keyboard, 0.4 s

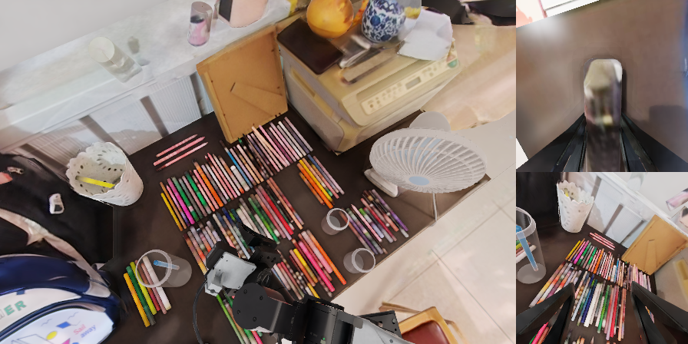R -53 567 82, -53 44 72, 57 -44 69, 70. L -422 779 -291, -24 97 -8, -31 0 95, 40. Camera 793, 0 93 38, 100 0 0

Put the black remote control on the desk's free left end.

L> z30
